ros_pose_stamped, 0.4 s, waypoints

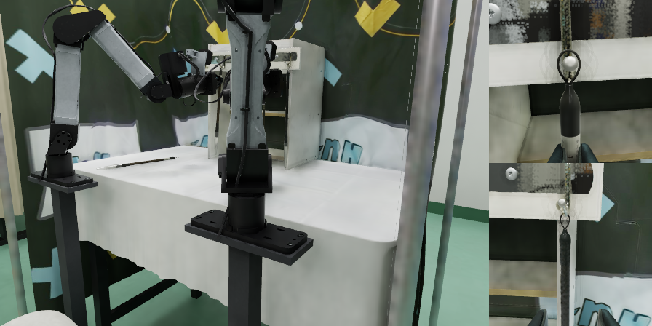R 375 -139 274, 98 8 17, 8 -100 2, 24. L 441 113 279, 99 -3 16, -2 -100 -4, 7. Camera -443 -601 237, 81 55 -20, 57 -82 1
right_pose: {position: {x: 0.3752, y: -0.1392, z: 0.2738}, orientation: {x: -0.644, y: -0.034, z: -0.764, w: 0.022}}
right_gripper: {position: 0.0243}
left_pose: {position: {x: 0.4408, y: 0.1131, z: 0.2791}, orientation: {x: -0.646, y: 0.021, z: -0.763, w: 0.003}}
left_gripper: {position: 0.0073}

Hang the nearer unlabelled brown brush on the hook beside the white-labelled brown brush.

right_pose: {position: {x: 0.3752, y: -0.1391, z: 0.2736}, orientation: {x: -0.644, y: -0.035, z: -0.764, w: 0.022}}
left_pose: {position: {x: 0.4449, y: 0.1137, z: 0.2736}, orientation: {x: -0.647, y: 0.017, z: -0.762, w: 0.004}}
left_gripper: {position: 0.0000}
